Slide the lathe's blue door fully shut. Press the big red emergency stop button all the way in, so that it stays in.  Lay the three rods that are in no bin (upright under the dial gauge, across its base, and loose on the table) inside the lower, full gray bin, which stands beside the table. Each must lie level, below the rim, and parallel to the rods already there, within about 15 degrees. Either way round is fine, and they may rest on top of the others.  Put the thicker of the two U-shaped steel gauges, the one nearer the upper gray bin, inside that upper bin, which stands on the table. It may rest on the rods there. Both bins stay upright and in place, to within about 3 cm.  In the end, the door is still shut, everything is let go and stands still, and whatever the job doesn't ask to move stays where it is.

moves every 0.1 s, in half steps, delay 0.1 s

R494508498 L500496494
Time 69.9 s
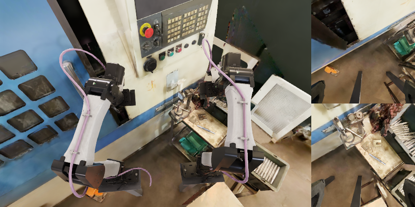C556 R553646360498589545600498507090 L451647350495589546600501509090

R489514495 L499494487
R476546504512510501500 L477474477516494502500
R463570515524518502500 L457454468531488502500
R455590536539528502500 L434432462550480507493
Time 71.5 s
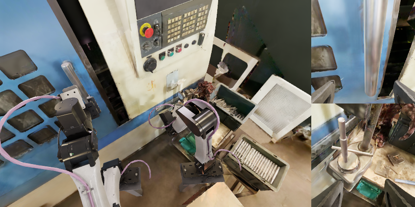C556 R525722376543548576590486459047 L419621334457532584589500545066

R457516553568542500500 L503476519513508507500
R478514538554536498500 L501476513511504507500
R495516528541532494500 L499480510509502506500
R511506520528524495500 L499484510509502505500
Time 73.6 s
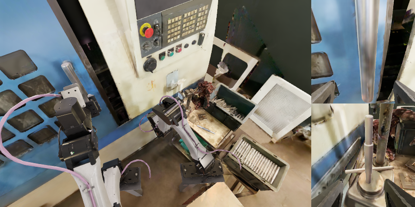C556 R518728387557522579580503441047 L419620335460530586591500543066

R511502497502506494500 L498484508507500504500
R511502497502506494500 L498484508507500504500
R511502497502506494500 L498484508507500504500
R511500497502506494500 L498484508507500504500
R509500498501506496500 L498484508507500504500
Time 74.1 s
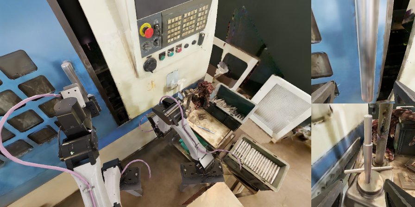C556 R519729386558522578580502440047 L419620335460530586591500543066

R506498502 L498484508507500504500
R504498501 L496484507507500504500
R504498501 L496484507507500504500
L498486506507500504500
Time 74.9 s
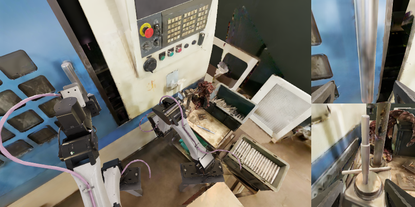C556 R519729386560521578579501439047 L419619336460529587591500542066

L497490503
L497492503
L497492503
R505502505 L497494512
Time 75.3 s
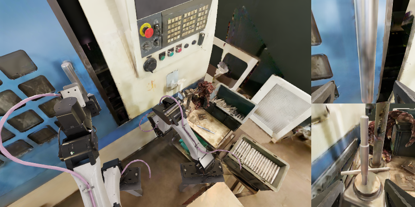C556 R520728386560521577579501438047 L419619336460529587591500542066

R510504511 L495494517
R523508529 L488502538
R532512544 L481508555
R530514551 L474512568
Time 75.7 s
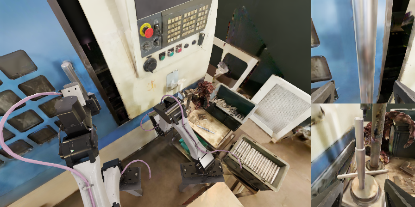C556 R525729389563520575576500435047 L418620339460529587591500542066

R523510554501492502500 L473508569506500502500
R506504547501488502500 L476498558509500505500
R496502538501486502500 L481490547511500505500
R491500527501486502500 L488484530513500506500
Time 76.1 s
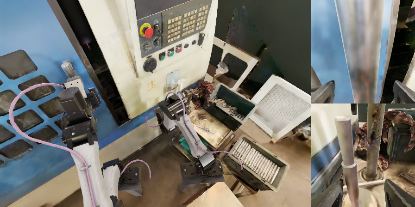C556 R530731395565519574575500434047 L415625349460532586591500542066

R489502520501488502500 L491480518511500505500
R488502515499490502460 L495482509509502505460
R487502511499490502460 L496484507507502504460
R487502509499490502474 L497486503507500504474
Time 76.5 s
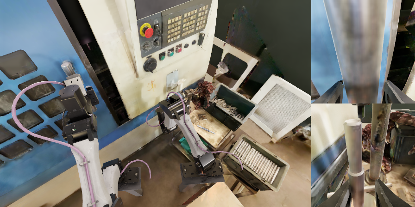C556 R530731397563519575576500435014 L414624351459530586590500543029

R490502508499492502487 L499486504507502504492
R490502508499492504487 L499486504507502504492
R490502508501492504487 L498488506505502503492
R490502508501492504490 L498488506505502503490
R490502508499492502490 L498488506505502503490
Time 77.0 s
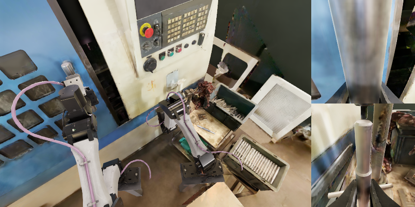C556 R530731397563519575577500436013 L414624351459530586590500543029

R490502508499492502490 L499486504507502504490
R490502508501492504490 L499486504507502504490
R490502508501492504490 L506486510505502503490
R490502508501492504490 L511488513505502503490
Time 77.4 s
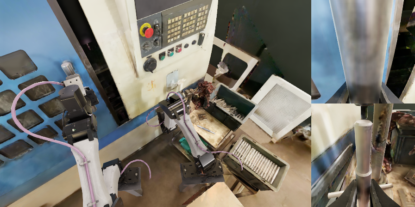C556 R530731397563519575577500436013 L414624351459530586590499543029

R488502505501492504490 L527486524505502503490
R487502503501492504490 L546486537505504505490
R478498490499492502490 L563486550505508505490
R471496478499494502490 L581486561505514503490
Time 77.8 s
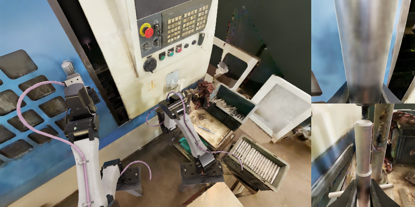C556 R530731397563519576577500436013 L414624351450529582585499552028

R461490450497494503490 L595486571505522503490
R451486427495494505490 L606486578506526502490
R501494409484496512490 L600484574506530502490
R558500406478502521490 L594484568506530502490
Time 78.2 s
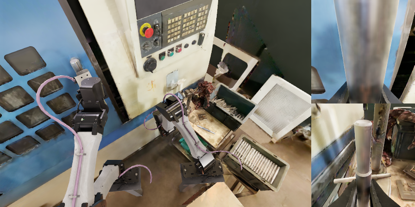C556 R523731387558523578580499440013 L422624357447529580584500555028

R612504412472506528490 L581484561506530500490
R625510426470506534490 L572484556504528501490
R617512434469502537490 L567484553504528501490
R603510440470498542490 L565484552504526501490
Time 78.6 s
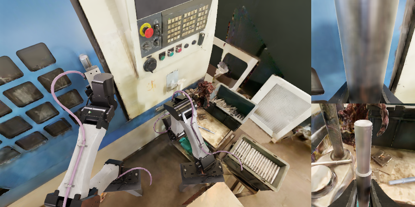C556 R547733371561543566575494434013 L427624360448529581584500554028

R592502448472494542490 L569484553504528501490
R589498451474490543490 L570484556506528502490
R587498453473486540490 L570484556506532500490
R586500450471482540490 L571484554506534500490
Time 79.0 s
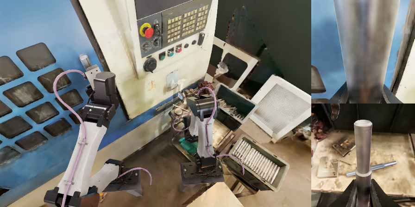C556 R569735357556566550569497428013 L427624360445529579582501557028

R584504450467478537490 L571484554506536500490
R581512443465474538490 L570484556506536500490
R578522434461472539490 L565484550506536500490
R576526433460470541490 L558484546506536500490
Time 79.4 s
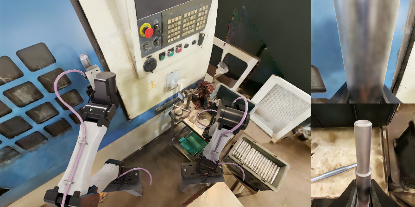C556 R591735346546581536564498423013 L427624360445529578582501557028

R575524435462470542490 L539484531506536500522
R576520433464470542490 L518484517506536500522
R575520429465472545490 L514480495506532500531
R570524423464474548490 L504480468506522500517
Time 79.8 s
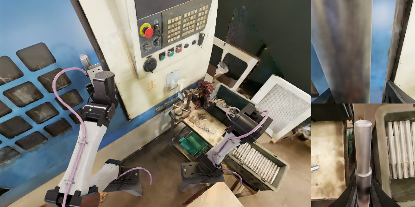C556 R613737334532592521565494424013 L429625362454530584588501548057

R564520422464478550490 L516474446506516502509
R562512423466480551490 L521478435502510501500
R554508428469482548490 L525488438496504501500
R548508428469486546490 L521494444493500502500
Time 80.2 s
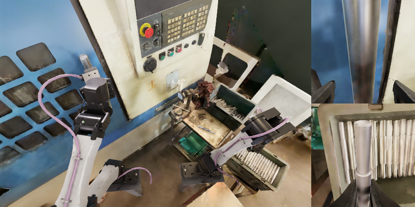C556 R632739322514599506568494427013 L432620354462526589592498540066

R527516437472488542490 L507488450496496501500
R512524447477490539490 L497490458498492499500
R490528466485490531490 L492492469498490499500
R477528479491490525490 L492492477500492500500
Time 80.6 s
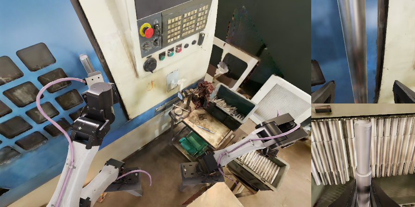C556 R642743315503600495569494428013 L435619349462528588592500539066

R472518490495492517490 L488492484500492500500
R480508499499494512490 L489492489502494499500
R489500503500494508490 L492492492
R490496506502496507490 L492490492
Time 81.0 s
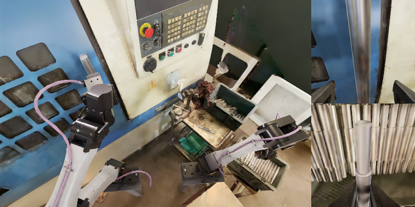C556 R640746312497600491571496429013 L435619347461528588591500541066

R490496506502496507490 L492490492
R486498505502496507490 L492490492
R486498505502496507490 L494490492
R486498505502496507490 L494490492
R486498505502496507490 L494490492
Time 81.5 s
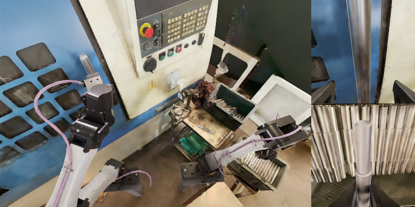C556 R640746312497600491571496429013 L435619347461528588591499541066

R486498505502496507490 L493492494
R488498505502496507490 L495492495
R491498504500496506490 L495492495
R495498503 L495492495
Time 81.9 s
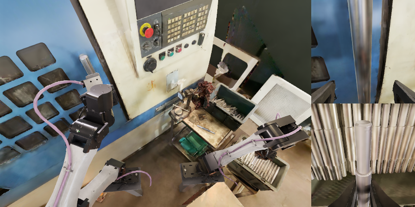C556 R639746312495599491572497430013 L434618346461527588591499541066

R497498503 L495492495
R497500503 L495492495
R497500503 L495492495
R499500504 L495492495
R499500504 L495492495
L495494495
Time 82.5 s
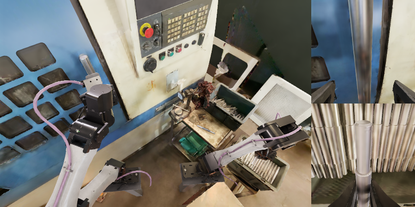C556 R639746312494599491572498431013 L434618346460527588591499542066

L497496497
hold
hold
hold
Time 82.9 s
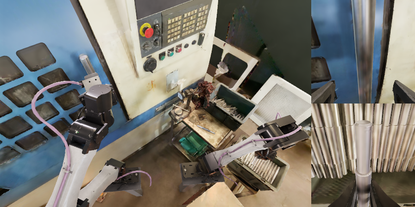C556 R639746312494599491572498431013 L434617346460527588591498542066

hold
R499508502 L506498500
R499516502 L513496499
R499540502 L537486510
R503560503 L556478521499502502500
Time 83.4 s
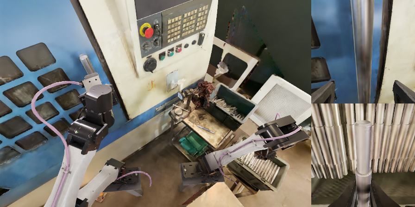C556 R638748312493599490572499431013 L436616346461526588591498541066

R507566504 L570472541499502502500
R511560505503500495490 L569470553501500502500
R515540506504500493490 L570466556503500503484
R519526507503500490490 L575462553507502504484
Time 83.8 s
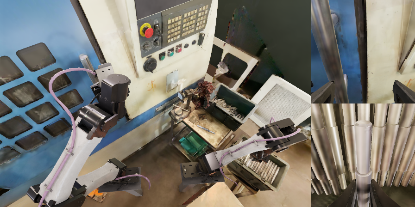C556 R636759311490599490572500431013 L449611354465526590593499537058

R519514507503500490490 L581458553508504502474
R517510507502500492490 L580452550512504501483
R511508505502500494517 L581448555513504499475
R510506503501500496517 L582452559512506501483
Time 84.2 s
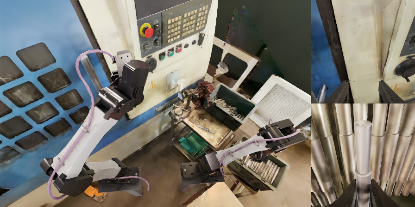C556 R638760312492599491572499431014 L462605362468523592594500533029

R506502502501500496515 L583454561510506503474
R506504502 L586454558509508505483
R502498501 L586456550509508505500
R502492501 L586458543507508504500
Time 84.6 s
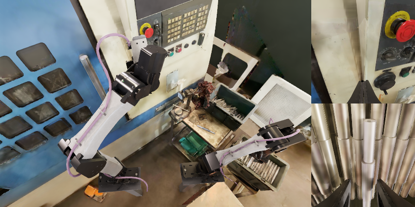C556 R639760312493599491572499431029 L477597373472518594596498529000

R497460503503498497500 L575464538505506505500
R490428506503496497500 L566472538502504507500
R457410528511476490500 L546490537499502510500
R433402550519456482500 L536502536497502512500
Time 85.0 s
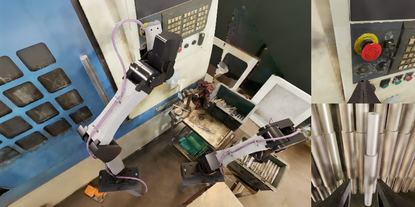C556 R636755312494599492574499432029 L488589379474514596596494527000

R408422575525438478500 L523512531495502511500
R408444589529428475500 L516512527495502511500
R416462598532424473500 L512514518494504509500
R423466602534422472500 L509514515494504509500
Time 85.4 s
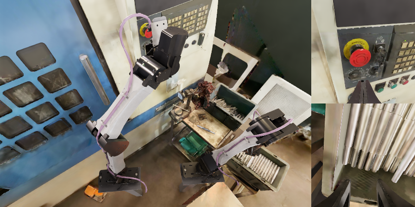C556 R616745322500600501592501461029 L491588382474513596596495527000

R426470607534424472500 L507514514494504509500
R423474610534426474500 L507518514494504509500
R415480610533430476500 L509520513494504509500
R407484610533434478500 L511520513494504509500
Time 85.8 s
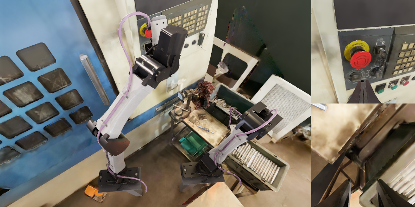C556 R600743337504599514600496500029 L490588382474513596596496527000

R403486609534438480495 L511520513494504507500
R402488611537442485495 L511520513494504507500
R406488614540444488494 L511520513494504507500
R407488616542444490500 L511520513494504507500
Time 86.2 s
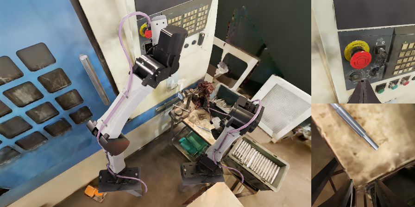C556 R582743351502596527594489534024 L490588382474513596596496527000

R408490620542440497500 L511520513494504507500
R409496618541436503500 L511520511494502507500
R418496623541434509500 L510518511494502507500
R426488631544430512500 L507514506497502505500
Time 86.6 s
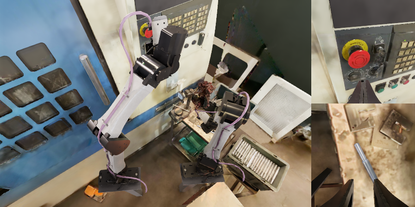C556 R567745368489591540578483560023 L491590383475514596597498526000

R433484627541432515500 L501506502
R432484614537432516500
R435488588528442518500 L497494497
R435494566520450518500 L497492497
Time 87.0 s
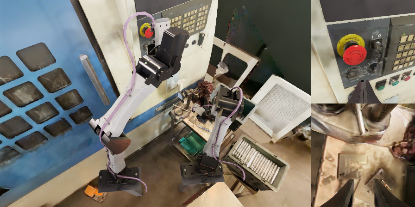C556 R559744388470582550557474578023 L492591384475515596597501525000

R443500537512464516500 L497492497
R449502522509474513500 L497492497
R461500508506484510500 L497492497
R472498505504490507500 L497492497
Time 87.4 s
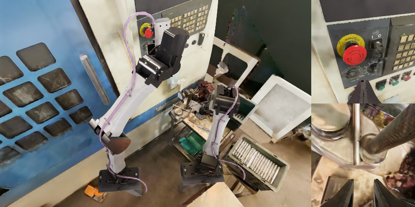C556 R553744394459578548546473584023 L492591384475515596597501525000

R482496504502494507500 L497492497
R487496503503496505500 L497492497
R489496501503498505500 L497492497
R488498499 L497492497
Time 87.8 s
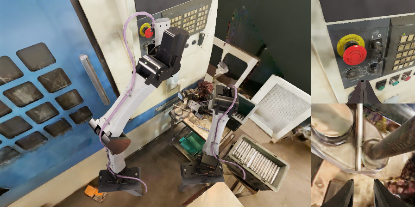C556 R552744394458577547545473585023 L492591384475515596597501525000

R488498499 L497492497
R488498499 L497494497
R488498499 L497494497
R488498499 L497494497
R490498499 L495494497
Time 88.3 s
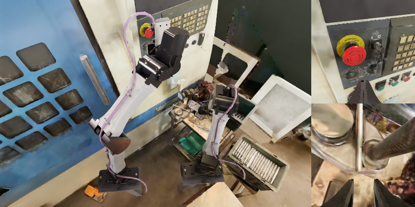C556 R552744394457577547545473585023 L492591384475515596597500525000

R492498498 L495494497
R495500497 L497494497
R497502495 L495494497
R497502495 L495494497
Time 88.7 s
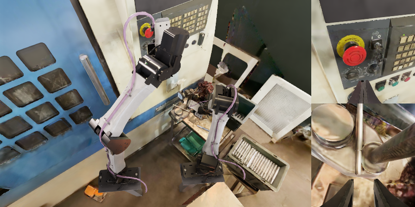C556 R551743395456576548545472585023 L492591384475515596597500525000

R497502495 L497494497
R497502495 L497494497
R497502495 L497494495
L497494497
L497494497
L497494497
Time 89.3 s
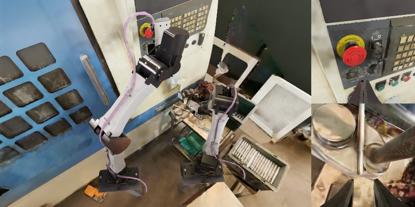C556 R551744394456576548545473585023 L492591384475515596597500525000

L497494497
L497494497
L497494497
L497494497
L497496497
L497496497
R498504499 L495496503
